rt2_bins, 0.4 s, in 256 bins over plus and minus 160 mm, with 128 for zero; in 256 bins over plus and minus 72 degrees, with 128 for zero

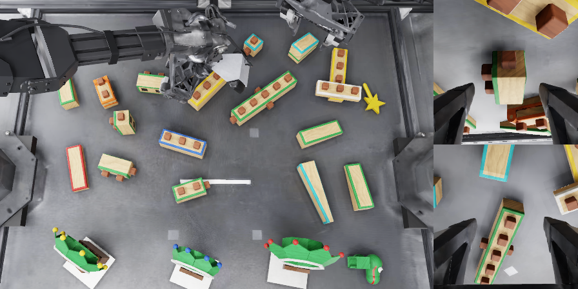R 273 -187 124, -1 0 -100, -54 -84 0, 56. L 218 102 50, 6 49 -87, -99 14 1, 56. Camera -156 -1 806, 29 0 -96, 0 -100 0

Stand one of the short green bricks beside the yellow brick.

0 147 119 107 126 128 111 0 129 134 117 128 128 128 1
